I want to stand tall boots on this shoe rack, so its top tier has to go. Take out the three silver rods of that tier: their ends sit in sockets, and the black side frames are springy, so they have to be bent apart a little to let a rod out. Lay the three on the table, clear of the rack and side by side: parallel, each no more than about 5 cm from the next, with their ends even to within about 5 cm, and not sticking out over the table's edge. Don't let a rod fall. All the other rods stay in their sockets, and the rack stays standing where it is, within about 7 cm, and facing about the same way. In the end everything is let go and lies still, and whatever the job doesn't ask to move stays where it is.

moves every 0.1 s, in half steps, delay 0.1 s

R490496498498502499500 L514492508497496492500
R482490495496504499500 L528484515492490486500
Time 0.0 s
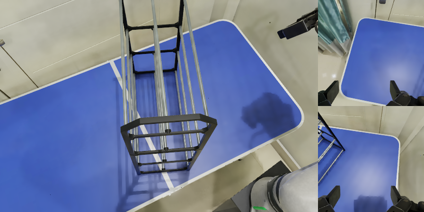C564 R587635372475589539583500555089e619573227 L402631254475588541582496557089e502583141

R471484493493508497500 L553470529487482473500
R461480489491510496500 L570456542483476466500
R453474488486512497493 L580446553479472460492
R449468489484514496493 L586442561477470455492
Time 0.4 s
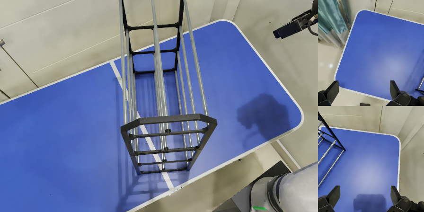C564 R583634371477590538585499553088e618573228 L409628256482592535577491564089e501580144

R439462487482518497491 L591440565476470452490
R430458486480520497500 L590440567475468449500
R422454485478520496492 L592440568475468449494
R418452485476522495500 L592438568475468449500
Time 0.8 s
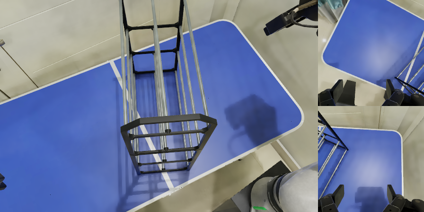C564 R575630368483593534589500545078e614570230 L423621263499597523563483576078e496572153

R411450485476524495491 L592436568475468449493
R406448483474524494500 L592436566475468449500
R401450483474524494492 L591434565474468451494
R400452483472524495500 L591434563474468451500
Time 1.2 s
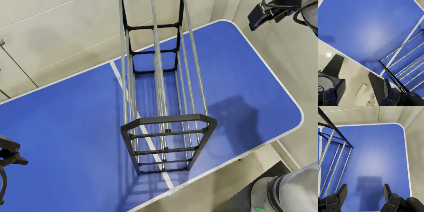C564 R562623365489596526594501535068e609566235 L437613271520597513545479587070e488564163

R399456484472526495492 L593434564474470451494
R396458486472526495500 L596434563474470451500
R397466488474524494495 L601438561474470451493
R397474490476520495500 L608440559473470453500
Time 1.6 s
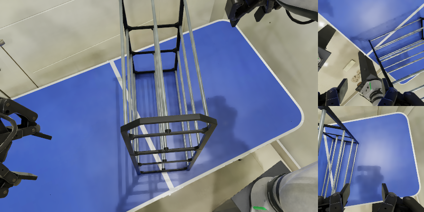C564 R548618362495599516597501523060e603561243 L451605279541591508526480595064e481559173

R401480490478518496500 L621448558473470453495
R405486491480518497500 L635456555473470453500
R414490490482516497500 L645470547474474456500
R420494490484514498500 L649482541477476461500
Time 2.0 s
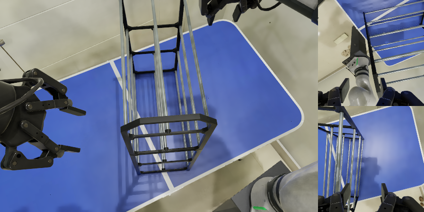C564 R535616360499600509599500515059e597558252 L469599288561579506506488599059e477558178

R430496492486512499500 L637498529480480469500
R439496491487510499500 L622508524485482477500
R447496492489508500500 L594514517491486484500
R454498491489508500500 L577514513494488489500
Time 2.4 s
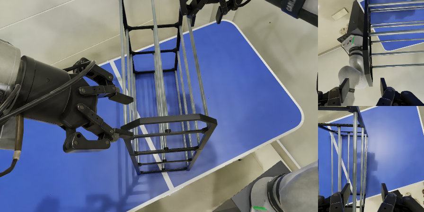C564 R525617360500600504599499510059e593557259 L489599292573568503498498600059e477558179

R467496491492506499500 L547508505498490495500
R478494491492504499500 L527500502499490497500
R486492492494504500500 L514496501501492498500
R490490492496504500500 L510494502503492499500
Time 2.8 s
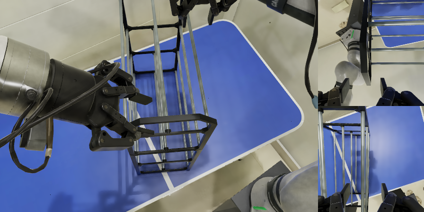C564 R521618360501600502600499509059e591556262 L496601293575566503495501600059e478558178

R493490491 L509494504503494499500
R493492491 L507494503502494501500
R493492491 L506496500
R493496495 L506496500
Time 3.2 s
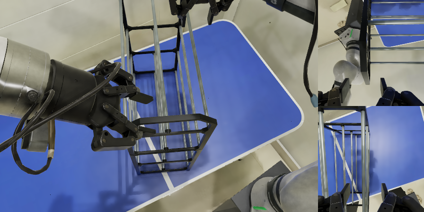C564 R521617359501600502600499507059e591556262 L496600293575566505493501600059e479558177

R496498499 L504498500
hold
hold
hold
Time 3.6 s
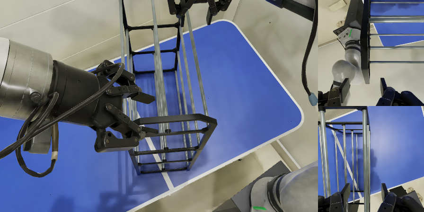C564 R520616359501600501600499507059e591556263 L497600293575566506492500600059e480558176

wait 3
R501516498 L512508502
R499532497 L525518503
R497552497 L540528503
R494568498 L549536502
R492568499 L547534501
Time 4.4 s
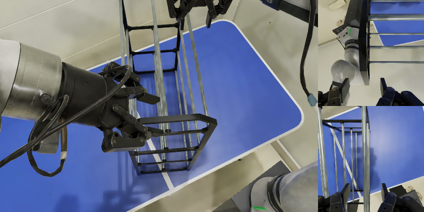C564 R520620358501600499600499507059e590556263 L500602294575565505493500600059e480558176

R492562499 L540530501
R496542500 L524520499
R497526501 L511512498
R497514501 L503506497
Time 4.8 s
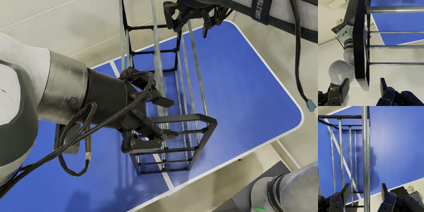C564 R519627358502600498600498507059e590556264 L506606294576565505493501600059e480559175

R497508503
R497508503
R497508501
R500508500
